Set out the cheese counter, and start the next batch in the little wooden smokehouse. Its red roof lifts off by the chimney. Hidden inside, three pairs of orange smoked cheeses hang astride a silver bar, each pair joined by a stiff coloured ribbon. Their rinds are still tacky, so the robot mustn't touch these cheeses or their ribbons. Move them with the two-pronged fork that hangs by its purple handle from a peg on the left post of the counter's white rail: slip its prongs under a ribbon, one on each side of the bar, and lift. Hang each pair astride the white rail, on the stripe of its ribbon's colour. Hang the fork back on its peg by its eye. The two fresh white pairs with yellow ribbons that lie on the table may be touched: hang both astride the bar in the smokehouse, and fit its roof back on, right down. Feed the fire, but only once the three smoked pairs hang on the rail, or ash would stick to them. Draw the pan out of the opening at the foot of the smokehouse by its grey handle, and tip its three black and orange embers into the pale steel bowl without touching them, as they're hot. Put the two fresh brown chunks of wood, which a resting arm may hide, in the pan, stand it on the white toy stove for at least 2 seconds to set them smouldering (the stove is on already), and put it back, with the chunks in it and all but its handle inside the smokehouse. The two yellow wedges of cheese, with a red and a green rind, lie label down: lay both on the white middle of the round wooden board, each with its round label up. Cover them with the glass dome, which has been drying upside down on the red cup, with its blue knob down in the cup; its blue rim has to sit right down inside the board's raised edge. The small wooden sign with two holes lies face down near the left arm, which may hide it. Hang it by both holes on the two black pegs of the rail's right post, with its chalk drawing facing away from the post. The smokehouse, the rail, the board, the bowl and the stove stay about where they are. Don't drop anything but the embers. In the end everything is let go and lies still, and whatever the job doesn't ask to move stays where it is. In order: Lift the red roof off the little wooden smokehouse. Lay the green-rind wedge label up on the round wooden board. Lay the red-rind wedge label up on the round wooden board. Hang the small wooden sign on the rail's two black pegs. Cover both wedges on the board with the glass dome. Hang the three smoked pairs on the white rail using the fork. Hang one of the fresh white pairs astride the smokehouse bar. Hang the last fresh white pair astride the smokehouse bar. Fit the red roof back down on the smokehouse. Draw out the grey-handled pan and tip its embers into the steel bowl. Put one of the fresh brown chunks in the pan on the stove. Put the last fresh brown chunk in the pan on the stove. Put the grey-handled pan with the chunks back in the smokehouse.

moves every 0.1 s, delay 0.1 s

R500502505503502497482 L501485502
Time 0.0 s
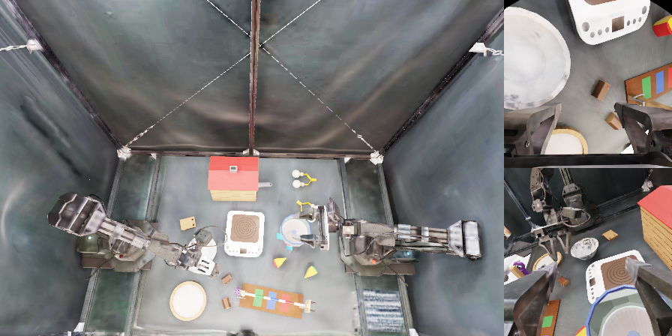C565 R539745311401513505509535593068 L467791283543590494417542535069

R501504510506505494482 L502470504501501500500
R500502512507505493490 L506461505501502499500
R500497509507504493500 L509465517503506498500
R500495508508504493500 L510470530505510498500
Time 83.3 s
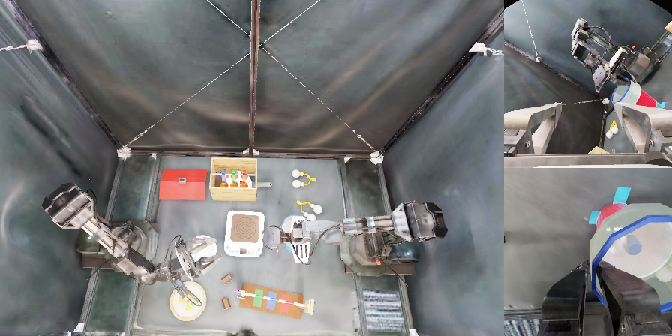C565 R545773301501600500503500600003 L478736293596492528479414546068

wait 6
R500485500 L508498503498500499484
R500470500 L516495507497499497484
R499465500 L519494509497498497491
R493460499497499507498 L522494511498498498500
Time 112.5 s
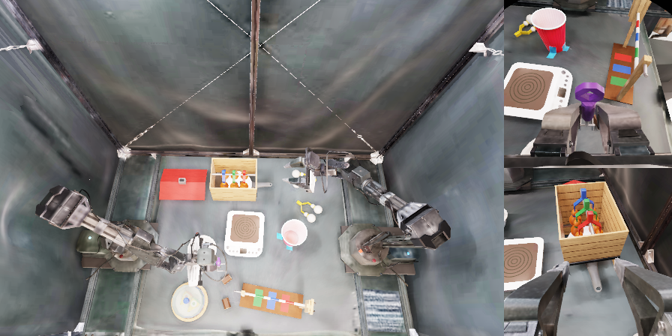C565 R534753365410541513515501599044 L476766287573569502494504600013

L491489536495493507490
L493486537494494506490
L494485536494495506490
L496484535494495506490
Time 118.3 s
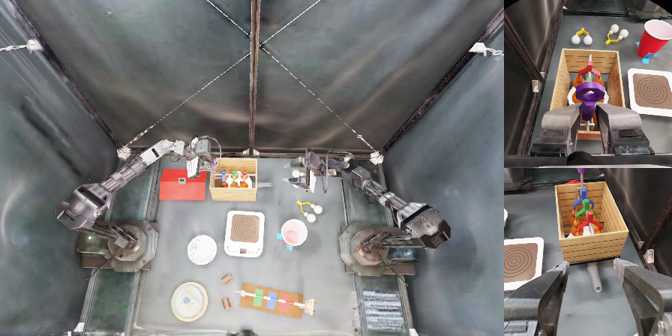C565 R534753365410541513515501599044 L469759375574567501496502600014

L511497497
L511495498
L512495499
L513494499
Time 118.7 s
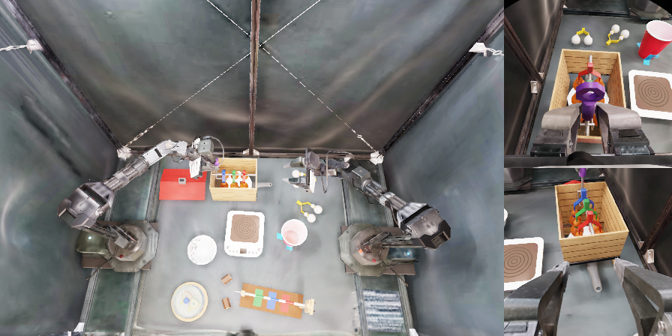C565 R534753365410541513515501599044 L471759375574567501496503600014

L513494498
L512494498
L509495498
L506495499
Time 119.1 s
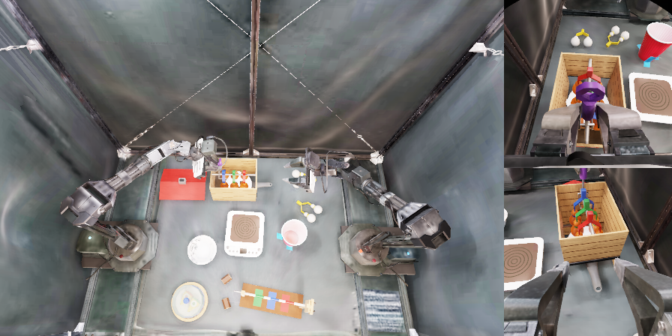C565 R534753365410541513515501599044 L474759375574567501496503600014

L505494498
L505494498
L505494498
L505494498
L504495499
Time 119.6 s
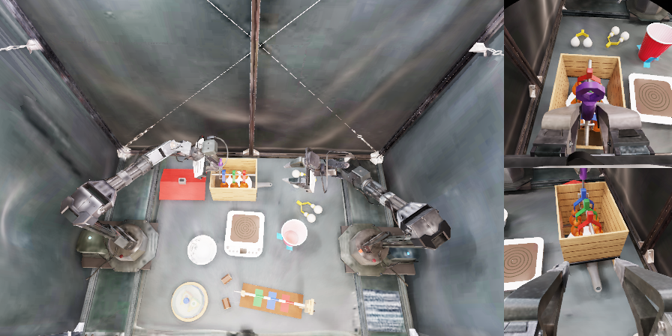C565 R534753365410541513515501599044 L475759375574567501496503600014

L502497499
hold
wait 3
L500491500
L499481500
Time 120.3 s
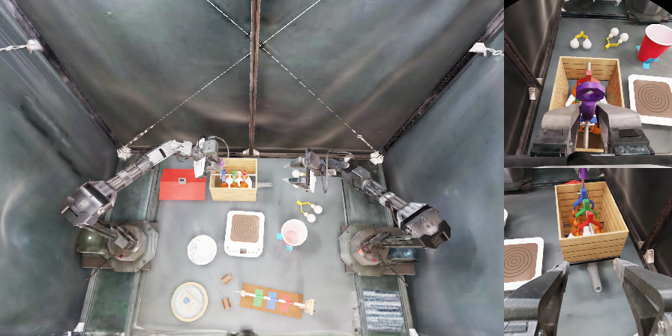C565 R534753365410541513515501599044 L476758375574567501497503600014

L498474500
L498471500
L497460500501501498490
L496449501501501497490
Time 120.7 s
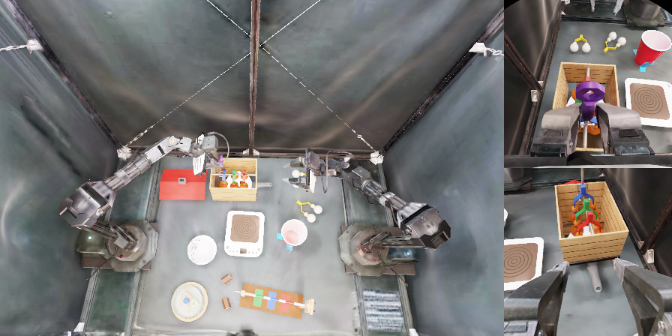C565 R534753365410541513515501599044 L476751374574568500497504600014

L495442502501500496490
L493441504501500496490
L495444498501500497490
L498446493501500497490
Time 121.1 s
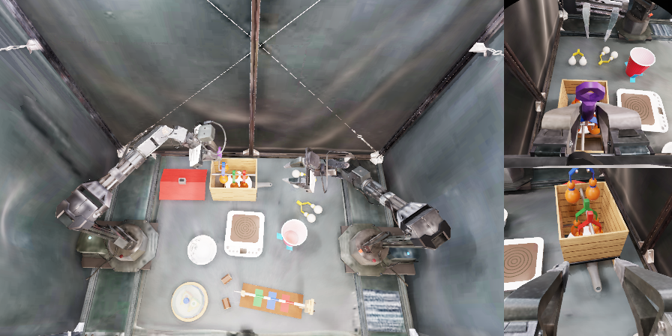C565 R534753365410541513515501599044 L476733374576565498499505600014

L505462479502501497490
L511478468502501498490
L514488463501502499490
L515495462501502499490
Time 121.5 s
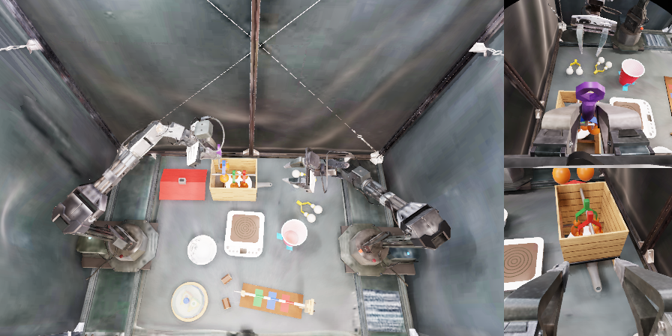C565 R534753365410541513515501599044 L477722369577564499499504600014

L514500463
L514502462500502500490
L515503461
L515504461
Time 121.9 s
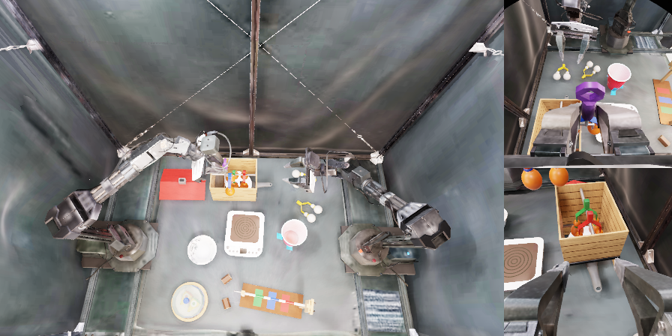C565 R534753365410541513515501599044 L483720353577563496502504600014

L515503461501501500490
L515502461501502499490
L515502462
L515503464501502500490
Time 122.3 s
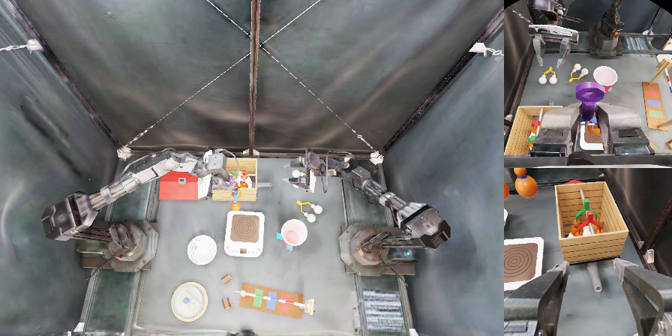C565 R534753365410541513515501599044 L489721339577563495503504600014

L515503463
L515504463
L516504463502502500490
L516505464
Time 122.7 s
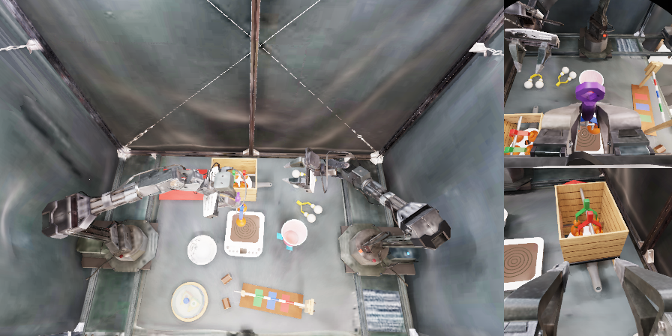C565 R534753365410541513515501599044 L494721324577563493505504600014

L517505465501502500490
L519503465
L519502465502502499490
L519501465502502499490
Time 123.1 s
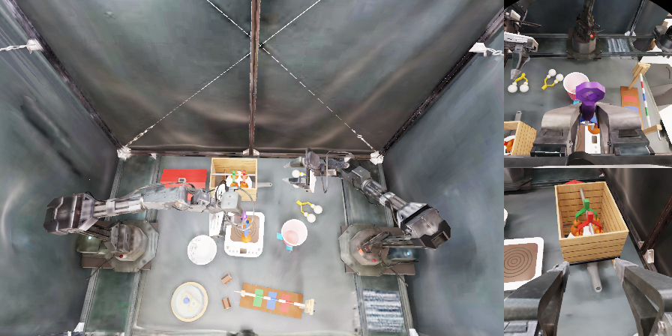C565 R534753365410541513515501599044 L500722310577564491507505600014

L520500464
L520500464502502499490
L519499464502502499490
L519499464502502499490
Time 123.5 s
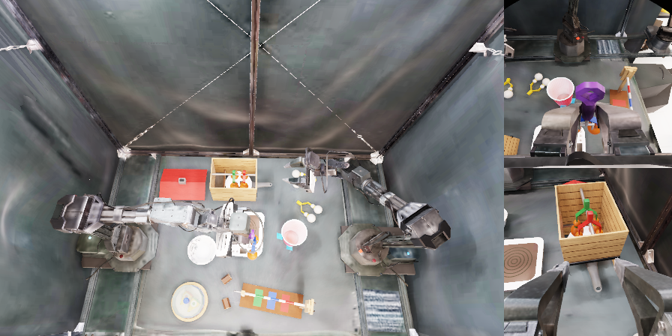C565 R534753365410541513515501599044 L505723297576564490509505599014

L519500465
L519499464502502498490
L518500465502502498490
L518499464
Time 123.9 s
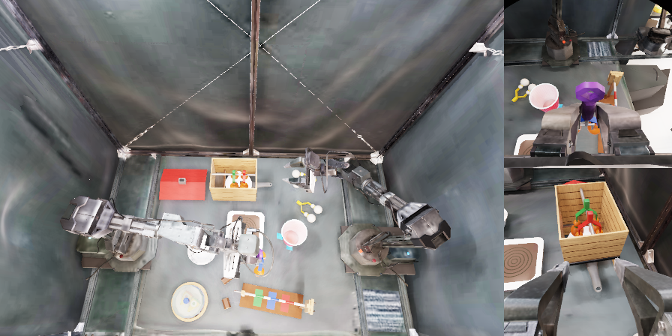C565 R534753365410541513515501599044 L511723283576564489511504599014

L519499464501502499490
L518498464502502499490
L518500465502502499490
L518501464
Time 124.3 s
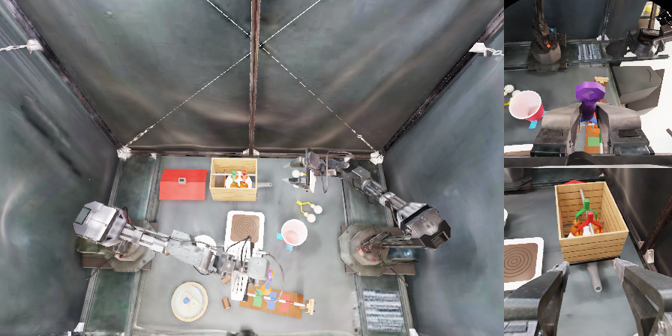C565 R534753365410541513515501599044 L517724269576564487514504599014

L516500470
L512509479501501499490
L510518486501501500490
L508525495
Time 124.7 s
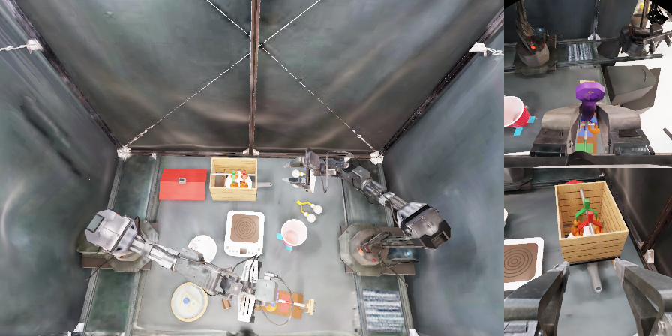C565 R534753365410541513515501599044 L521727259575565486515504599014

L506530500502500501490
L503531501
L502529502502500502490
L501524503
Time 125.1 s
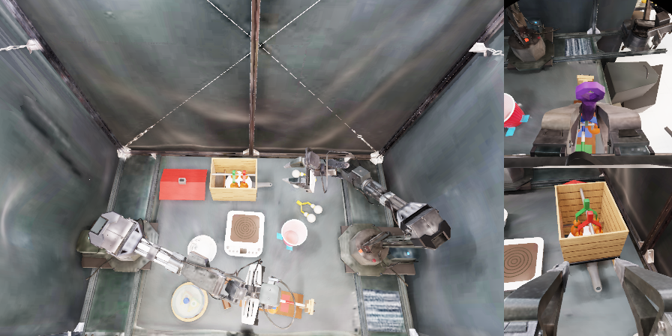C565 R534753365410541513515501599044 L523736257574566486515504599014

L501516503
L501513504502500501490
L501513504
L501513504
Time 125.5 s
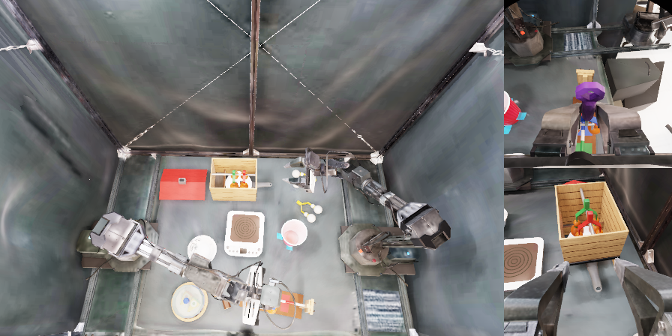C565 R534753365410541513515501599044 L524742256573567486515504599014

L501512504
L501510504
L500510504
L501509504501500500490
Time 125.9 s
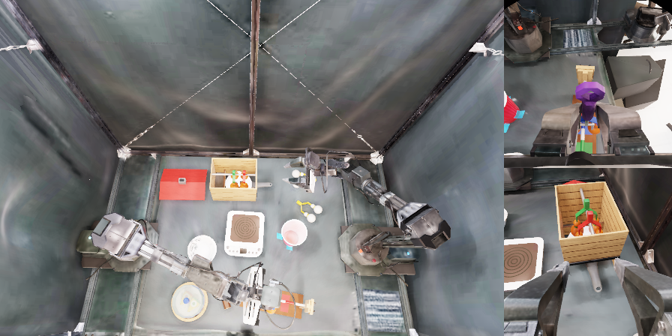C565 R534753365410541513515501599044 L524746256572568486515504599014

L501507504
L501505505
L500503504
L500503505
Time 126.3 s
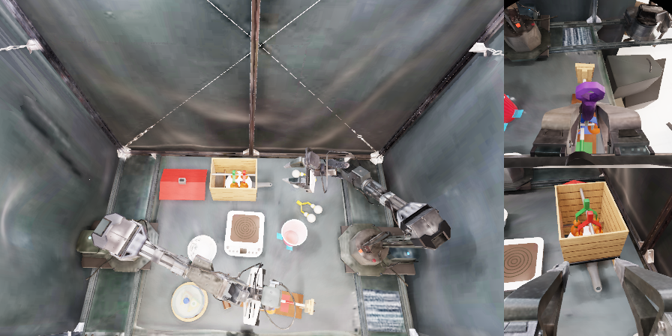C565 R534753365410541513515501599044 L524748256572568486515504599014

L500502504
L500501504
L501499503
L501498503
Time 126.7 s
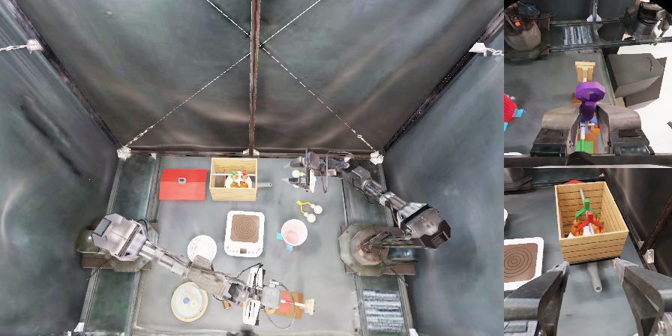C565 R534753365410541513515501599044 L524749256572568486516503599014

L501498503
L500498503
L500498503
L500498502
L500498501
L499498500
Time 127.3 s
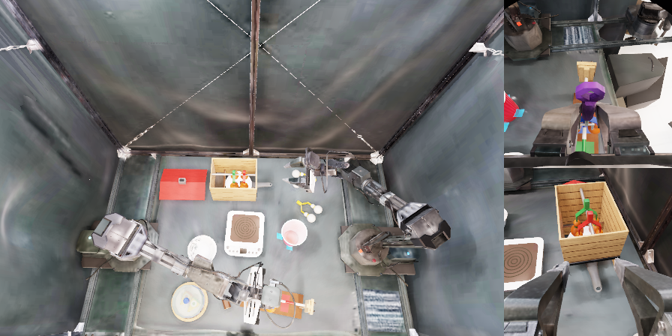C565 R534753365410541513515501599044 L524749257572568487515503599014

L500497500
L500498500
L500498500
L500498500
L500498500
L500498500
L500498500
L500498500
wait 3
L499508500
L499517500
L498522500
L499522500
L499522499
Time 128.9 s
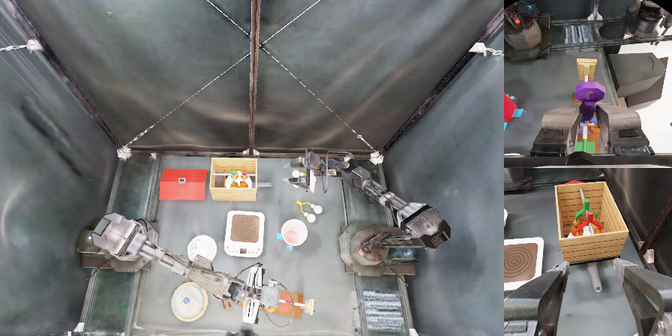C565 R534753365410541513515501599044 L524753257573568487516502599014

L499523499
L494518500
L489514501
L487508501
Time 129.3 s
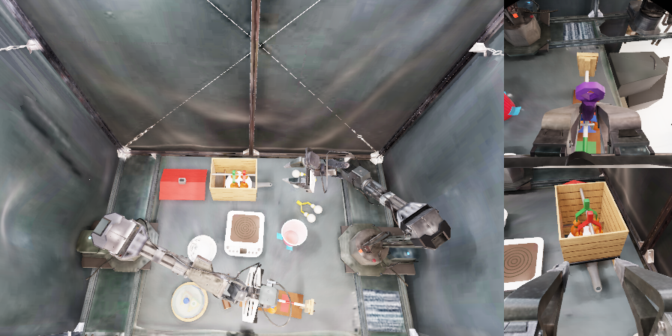C565 R534753365410541513515501599044 L523757257573567487516502599014

L491504499
L492504497
L491505498
L489505497
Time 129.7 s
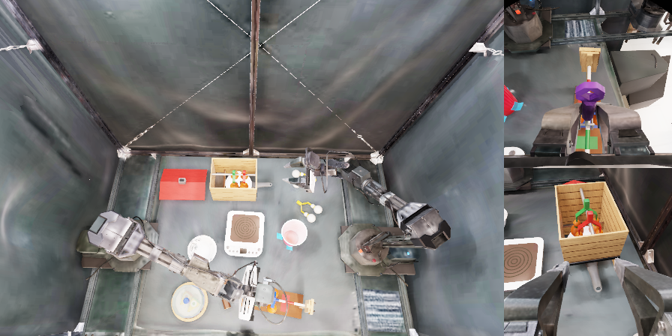C565 R534753365410541513515501599044 L520757259573567487515502599014

L489504497
L489505496
L492505495
L494506494
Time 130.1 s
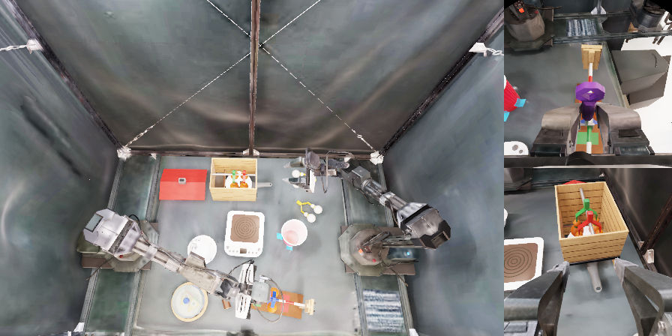C565 R534753365410541513515501599044 L518757260573567488514502599014

L496507494
L496507494
L497507494
L497507494
L497505495
L498504497
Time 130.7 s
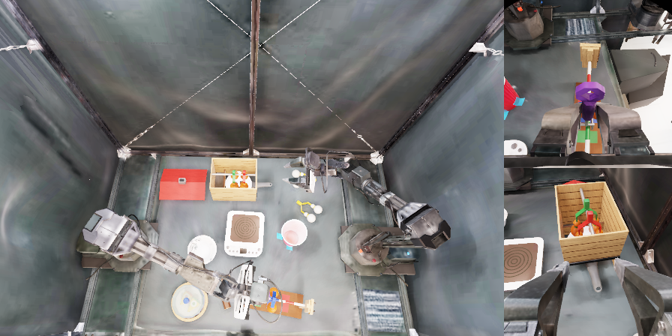C565 R534753365410541513515501599044 L517757259573567487515503599014

L500503498
L500503500
L500503500
L500502500
L500502500
L500502500
L500502500
L500502500
L500502500
L500502500
L500502500
hold
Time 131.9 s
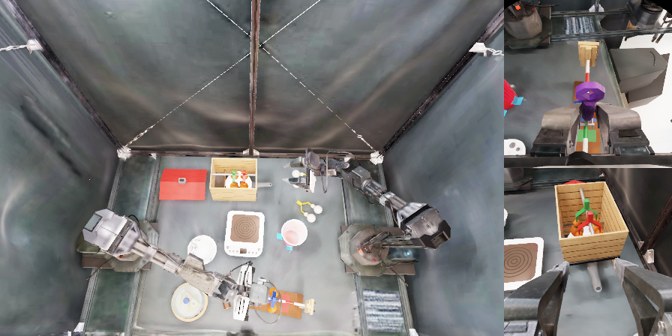C565 R534753365410541513515501599044 L516758259572568487515503599014

hold
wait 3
L500488500
L500477500
L501467499
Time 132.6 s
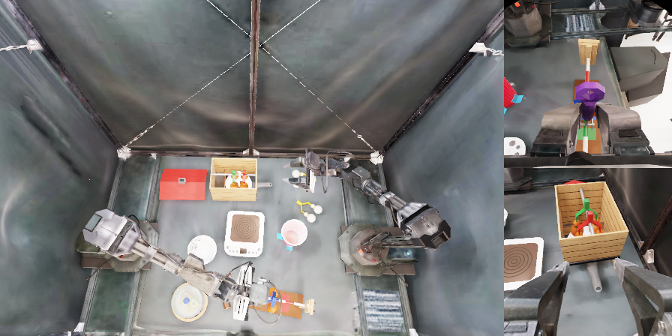C565 R534753365410541513515501599044 L516758259571569488515503599014

L501459499
L500446504
L498434510497501497490
L495447524494500497490
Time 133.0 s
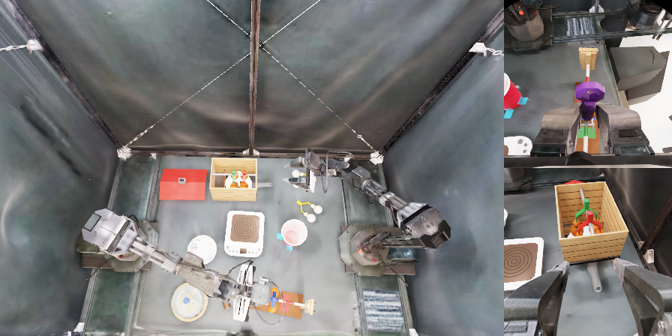C565 R534753365410541513515501599044 L516748259570570487516502599014

L492465537493499497490
L492479548492498497490
L493489536494498498490
L493491534494498498490
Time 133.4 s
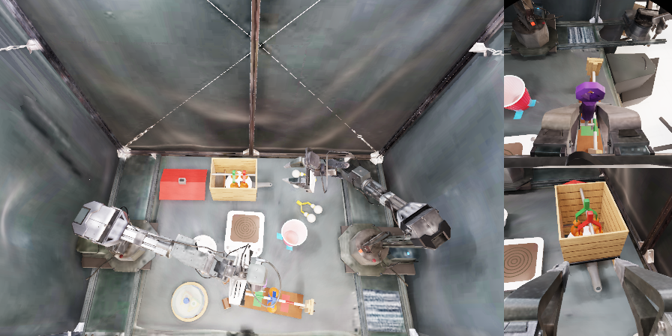C565 R534753365410541513515501599044 L514739267571568482517508598014

L490493535494500498490
L488491541493499498490
L492492535495498498490
L492492534496498499490
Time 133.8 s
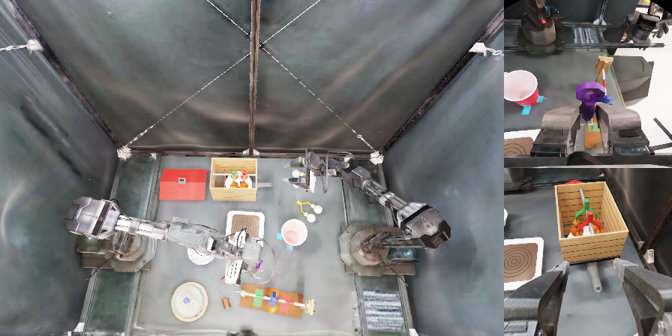C565 R534753365410541513515501599044 L510738280571566478516515597014

L490493535496499499490
L487492541495499499490
L491493533496498499490
L490493532496498499490
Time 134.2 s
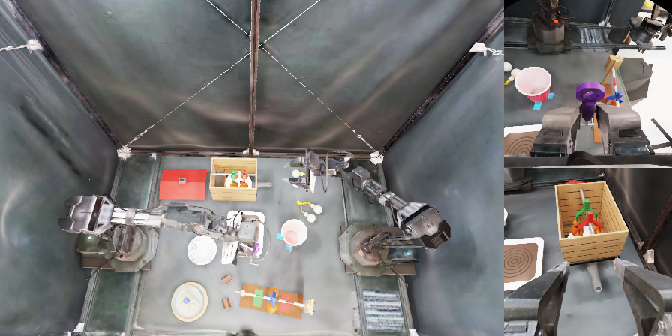C565 R534753365410541513515501599044 L508737292572565475516519597014

L488494532497499499490
L486493540497498499490
L490494533497497499490
L489495532498498500490
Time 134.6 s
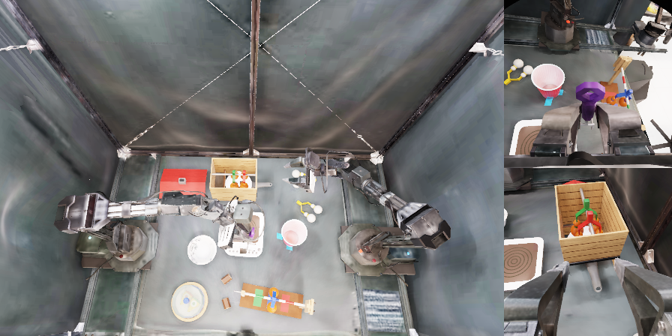C565 R534753365410541513515501599044 L505736302572564474516521596014

L488494533499499500490
L486493539499498500490
L489493532498497499490
L489493531
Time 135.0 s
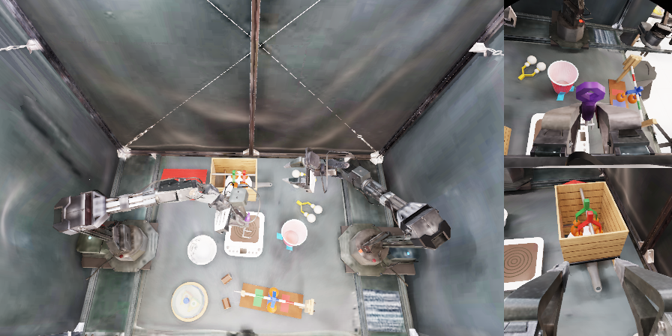C565 R534753365410541513515501599044 L501735315572564475513523597014

L487494533500499499490
L485495540500497500490
L489493531
L490492530500498499490
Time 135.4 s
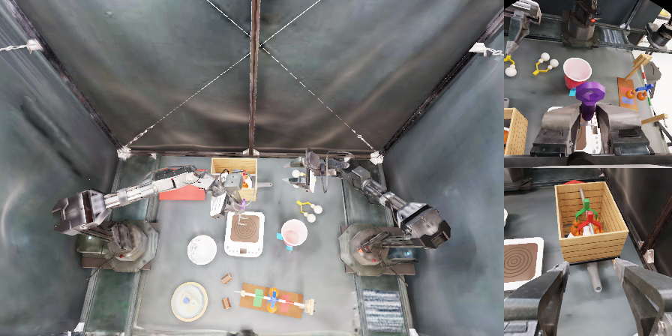C565 R534753365410541513515501599044 L497736326572565477510523597014

L489491533502499498490
L487492541502497498490
L491493532501497499490
L491495531502498499490
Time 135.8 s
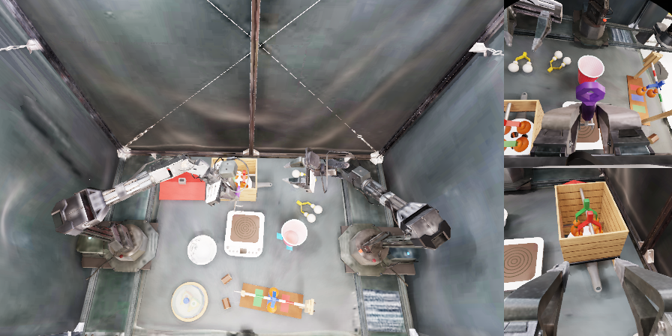C565 R534753365410541513515501599044 L492735337573566480508521597014

L491497534503499499490
L488499541504497499490
L491498533502497499490
L491499532503497499490
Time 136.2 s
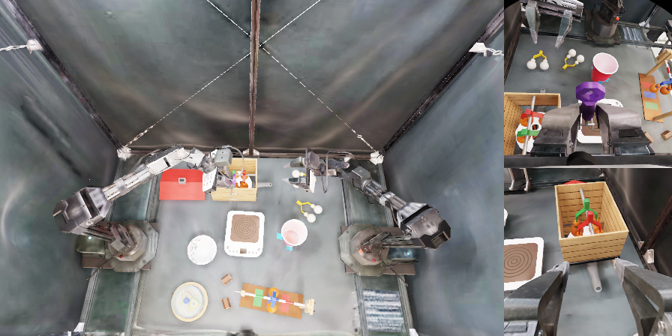C565 R534753365410541513515501599044 L488735348573567484505518598014

L490501534505498499490
L487502541506497499490
L490501531504497499490
L490501530504497499490
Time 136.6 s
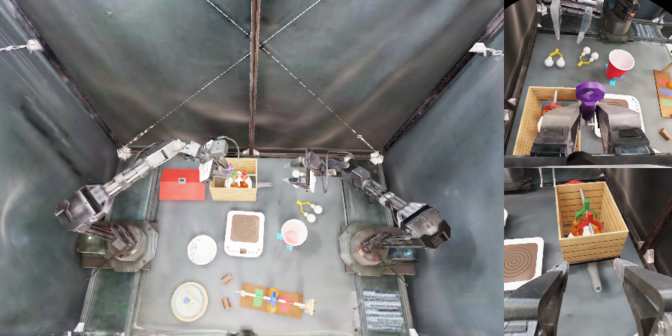C565 R534753365410541513515501599044 L485737358573567489503512599014

L491503530505497500490
L490504532505497500490
L491502530505497499490
L493500523503498499490
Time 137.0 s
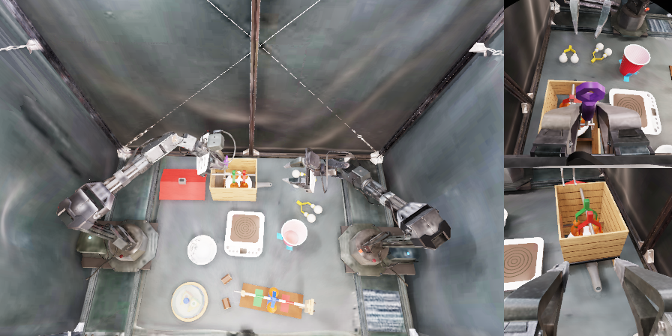C565 R534753365410541513515501599044 L481739368573569496500506600014

L497504516
L499505510
L500506507
L499508506500499499490
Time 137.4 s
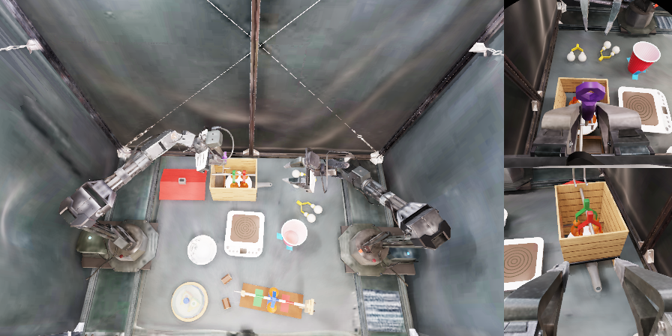C565 R534753365410541513515501599044 L480741372573568499499503600014

L498509505
L498510505
L498509505
L498507505
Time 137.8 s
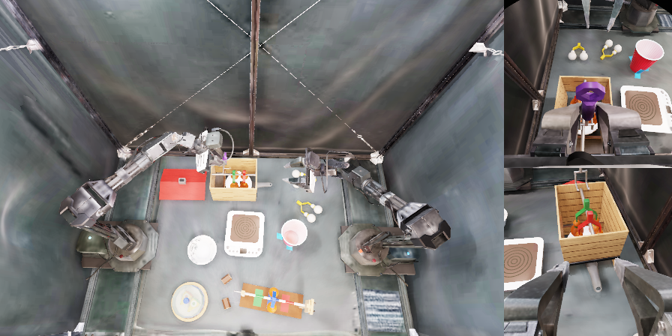C565 R534753365410541513515501599044 L480744373573568499498503600014

L498505504
L499502503
L499502503
L499502503
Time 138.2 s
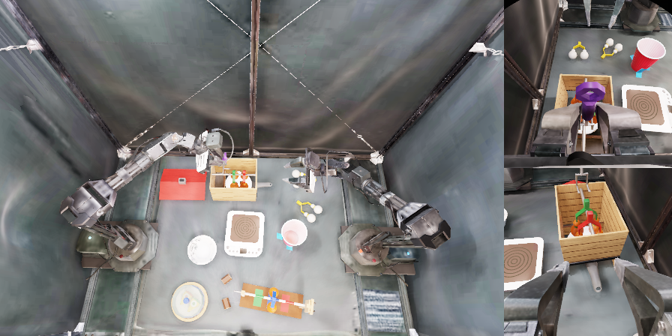C565 R534753365410541513515501599044 L480745373573568499498503600014

L499502503
L499500502
hold
hold
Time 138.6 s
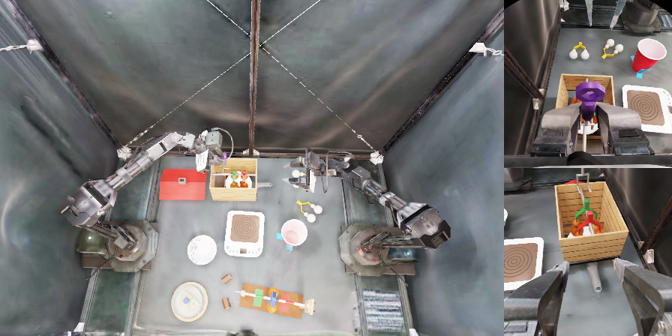C565 R534753365410541513515501599044 L479745374573568499498503600014

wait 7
L500503501
L500505502
L501504502
L500501502
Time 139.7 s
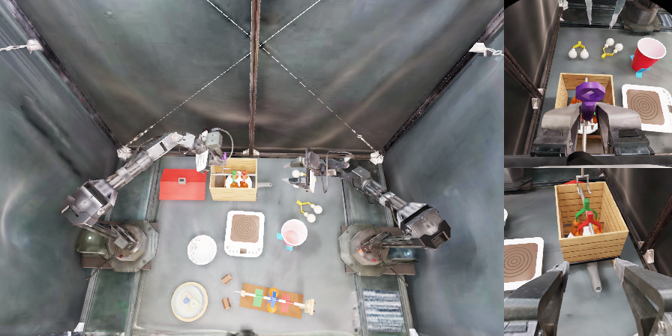C565 R534753365410541513515501599044 L479746374573568499498504600014

L500508501
L500516501
L500521500
L501522500
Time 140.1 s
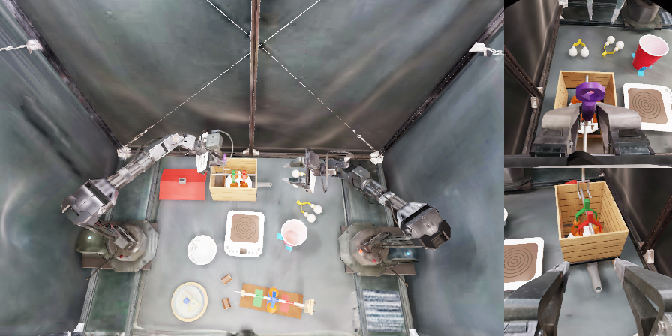C565 R534753365410541513515501599044 L479750374573568499498504600014

L501522501
L500521500
L500513500
L506506500
